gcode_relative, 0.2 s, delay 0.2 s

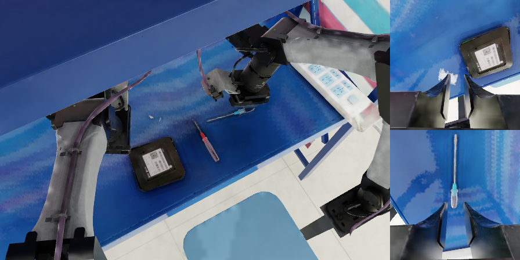R 341 -174 44, 5 37 -93, 99 -16 -1, 28. L 352 156 106, 29 -16 -94, -49 -87 0, 23. Camera 14 144 841, 37 -20 -91, -47 -88 0

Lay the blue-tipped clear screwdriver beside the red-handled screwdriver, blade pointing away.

T1 G91 G1 X-0.3 Y0.0 Z-6.9 A0.0 B0.1 C-0.8 S29.2
T2 G91 G1 X0.0 Y0.0 Z0.0 A0.0 B0.0 C0.0 S23.7
